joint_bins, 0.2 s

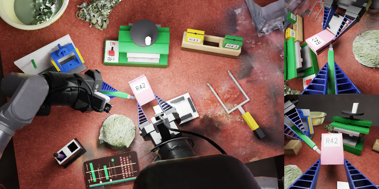R joints -18 -30 75 -102 66 56 5, 355 -7 82, 91 33 -23, 35 -94 3, 54. L joints -37 50 -36 -87 -82 -62 17, 384 89 110, 0 -73 -69, -80 41 -44, 16. Camera 133 36 1120, 23 -3 -97, -12 -99 0

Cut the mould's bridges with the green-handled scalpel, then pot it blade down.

128 128 128 128 128 128 128 33 123 128 129 133 130 124 129 0
